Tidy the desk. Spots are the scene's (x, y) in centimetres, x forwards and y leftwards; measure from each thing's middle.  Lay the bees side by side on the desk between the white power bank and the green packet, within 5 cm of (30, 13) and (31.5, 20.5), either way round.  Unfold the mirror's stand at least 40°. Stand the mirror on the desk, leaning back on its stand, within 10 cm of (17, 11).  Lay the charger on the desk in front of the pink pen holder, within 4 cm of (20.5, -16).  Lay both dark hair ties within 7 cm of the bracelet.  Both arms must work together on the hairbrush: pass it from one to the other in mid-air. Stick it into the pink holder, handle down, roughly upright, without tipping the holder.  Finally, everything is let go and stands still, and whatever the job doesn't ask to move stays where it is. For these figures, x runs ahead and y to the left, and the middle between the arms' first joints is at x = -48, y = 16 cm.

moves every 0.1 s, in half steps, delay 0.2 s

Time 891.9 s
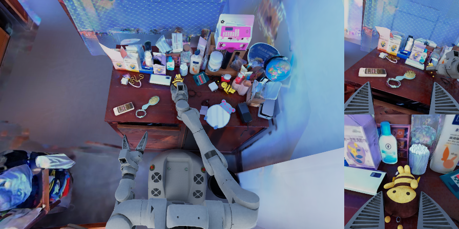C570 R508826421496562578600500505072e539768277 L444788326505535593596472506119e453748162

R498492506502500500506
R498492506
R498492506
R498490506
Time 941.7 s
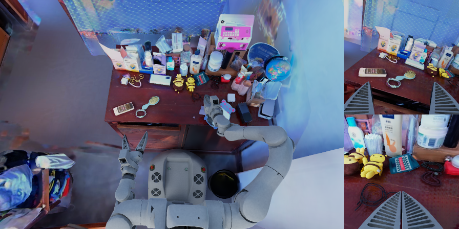C570 R555824400487559580599500516000e612716290 L444788326505535593596472506119e453748162

R500494504
R500494504
R500494504
R500494504
R500494504
R500496502
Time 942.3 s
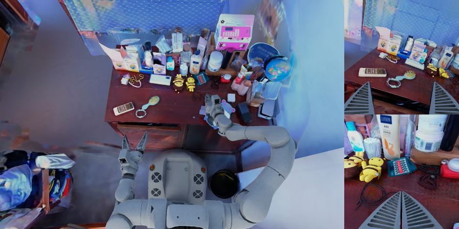C570 R556822401487558580599500516000e613715289 L444788326505535593596472506119e453748162

hold
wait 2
R519498515
R535498528500504500500
R560494549500508500500
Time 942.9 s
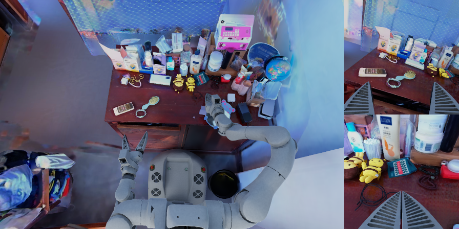C570 R556822401487558581599500516000e613715289 L444788326505535593596472506119e453748162

R571494561500508500500
R585496568500508500500
R587500568500508500500e504528494
R569514555500506500500e496538498
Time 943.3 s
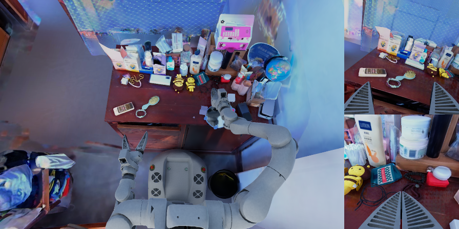C570 R568820412491558581599499512000e614715289 L444788326505535593596472506119e453748162

R552536538498506500500
R523540519
R500534506
R494524498498498502514
